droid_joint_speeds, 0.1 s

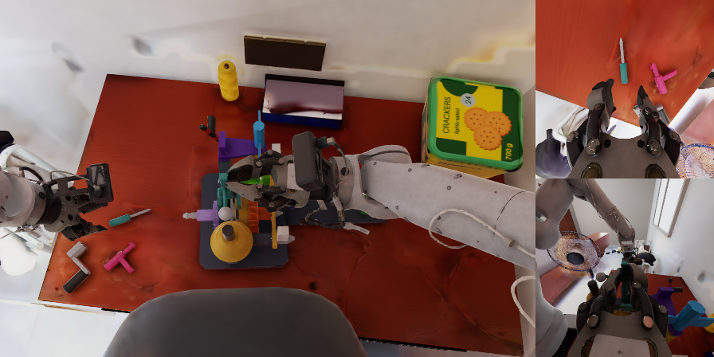R joints 52 -66 -66 -105 -2 -35 -64, 381 29 305, -4 99 14, 100 4 1, 9. L joints -64 -54 96 -103 13 -38 8, 392 318 63, 12 -38 -92, -96 -30 0, 36. Camera 167 -24 852, 37 0 -93, 0 -100 0

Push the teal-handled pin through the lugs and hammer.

[0.00, 0.00, 0.00, 0.00, 0.00, 0.00, 0.00, 1.00, 0.06, -0.04, 0.03, 0.02, -0.28, 0.01, -0.09, 0.69]
